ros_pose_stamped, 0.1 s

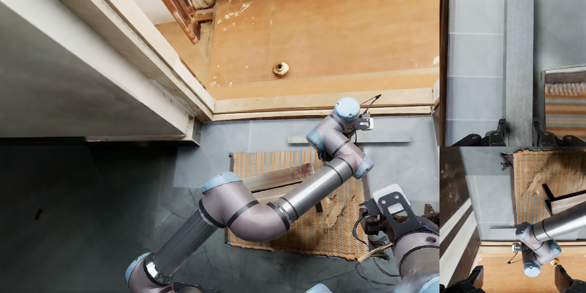R 371 -333 688, 49 0 -87, 1 100 1, 88. L 705 -255 109, 0 0 -100, -100 -1 0, 34. Camera 292 -207 1380, 27 35 -90, 10 -94 -34
right_pose: {position: {x: 0.3712, y: -0.3326, z: 0.6876}, orientation: {x: 0.004, y: 0.967, z: 0.002, w: 0.254}}
right_gripper: {position: 0.0876}
left_pose: {position: {x: 0.7054, y: -0.2552, z: 0.1093}, orientation: {x: 0.709, y: -0.705, z: 0.000, w: 0.003}}
left_gripper: {position: 0.0340}

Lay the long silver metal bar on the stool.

left_pose: {position: {x: 0.6815, y: -0.2355, z: 0.1885}, orientation: {x: 0.709, y: -0.705, z: 0.002, w: 0.003}}
left_gripper: {position: 0.0000}
